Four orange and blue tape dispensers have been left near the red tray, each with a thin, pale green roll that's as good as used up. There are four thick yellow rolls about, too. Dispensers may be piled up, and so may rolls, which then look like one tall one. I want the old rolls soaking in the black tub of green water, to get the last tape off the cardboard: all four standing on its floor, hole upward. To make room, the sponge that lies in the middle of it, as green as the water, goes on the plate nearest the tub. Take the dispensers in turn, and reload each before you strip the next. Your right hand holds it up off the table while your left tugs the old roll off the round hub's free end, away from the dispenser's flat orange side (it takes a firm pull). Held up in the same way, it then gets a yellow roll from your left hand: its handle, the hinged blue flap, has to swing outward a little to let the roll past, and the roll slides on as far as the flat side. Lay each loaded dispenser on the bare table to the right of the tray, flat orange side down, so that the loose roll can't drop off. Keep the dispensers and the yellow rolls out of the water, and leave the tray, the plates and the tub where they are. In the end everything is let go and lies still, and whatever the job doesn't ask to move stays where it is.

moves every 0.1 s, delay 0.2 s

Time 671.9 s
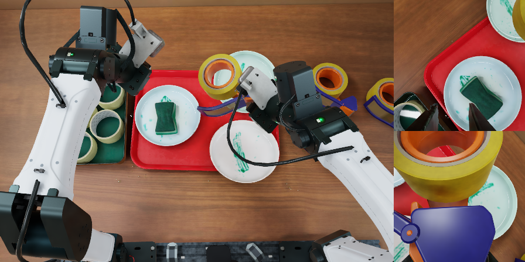C571 R530675327471579553568478570039 L468663339527584546578508438025

R533479507492509502490 L503487496503501498500
R523483509495507502490 L502494498
R523487507494506503490
R527492504490507503490
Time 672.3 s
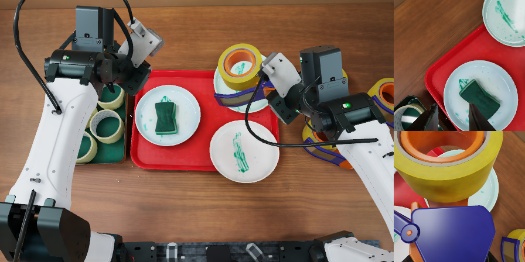C571 R540668328475582551575483564039 L468659338530582549577509437025

R535492504488509503490
R524494506492507503490
R523495504493506503490
R527496500490507504490
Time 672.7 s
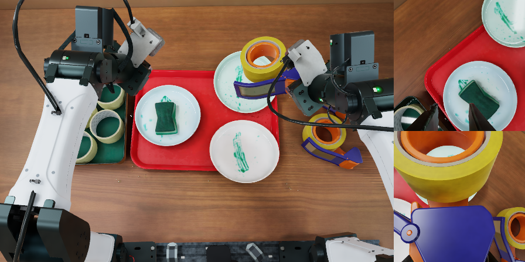C571 R550662329479586547582489557039 L469659337530582549577509437025

R535496499488509505490
R538496499489510505490
R537497497489510506490
R533499496490509506490
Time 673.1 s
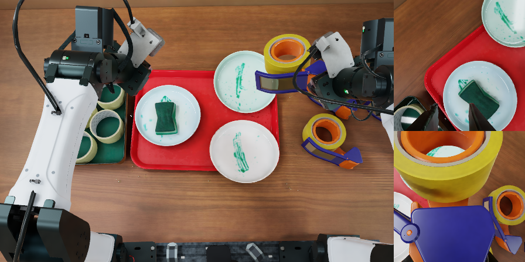C571 R561658328481589541588497547039 L469659337530582549577509437025

R533502494490509507490
R533504491489509508490
R531506491489508509490
R530508490491508509490
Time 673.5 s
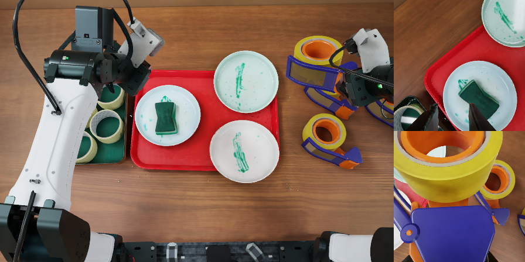C571 R574655325483592534594506532039 L469659337530582549577509437025

R530510488492508509490
R529511485493508509490
R528513484495508508490
R527516482497508508490
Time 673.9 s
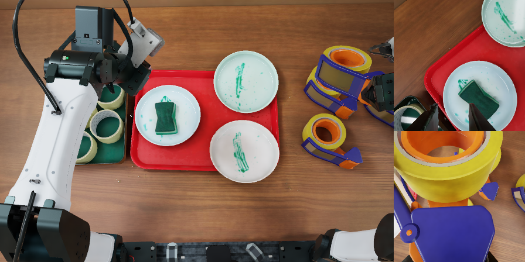C571 R586655320481594529597514518039 L469659337530582549577509437025

R526520478498508508490
R514520482498504507490
R511519480499504507490
R512520478501505507490
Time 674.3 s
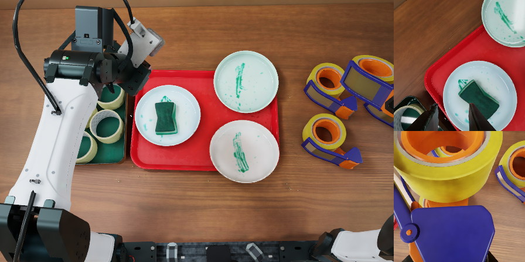C571 R598658315482594531598518503039 L469659337530582549577509437025

R517524472501507508490
R510520479500505507490
R506522480501504506490
R506525479503504505490
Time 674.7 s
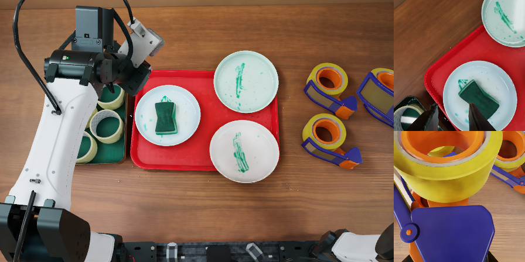C571 R606663308484593534598520493039 L469659337530582549577509437025

R509530472504507505490
R503523479502504506490
R500525480505503504490
R501528481508503500490
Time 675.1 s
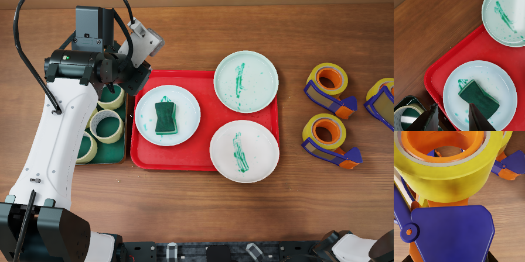C571 R612670301489592539597519484039 L468659337530582549577509437025

R502532475509505499490
R501535474508505499490
R499538475509505499490
R498540476509504499490
